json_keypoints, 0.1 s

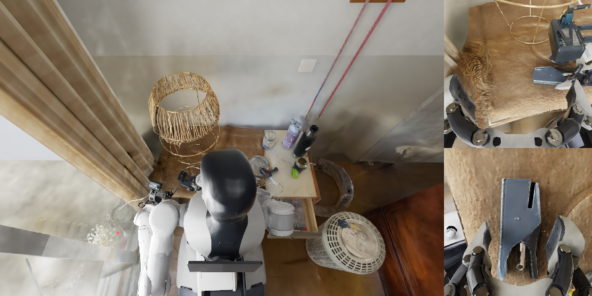R 294 224 26, 18 53 -83, 95 -31 0, 78. L 247 343 150, 92 -26 -29, -27 -96 0, 126. Camera -196 -3 1348, 50 1 -86, 1 -100 -1
{"right": {"points": [272.3, 160.5, 125.7, 247.0, 239.5, 26.1, 340.0, 209.0, 26.4]}, "left": {"points": [136.8, 373.9, 184.8, 227.8, 272.6, 149.9, 267.0, 413.5, 149.8]}}

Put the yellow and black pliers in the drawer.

{"right": {"points": [270.2, 148.0, 157.6, 249.3, 230.6, 60.0, 341.2, 196.5, 60.6]}}
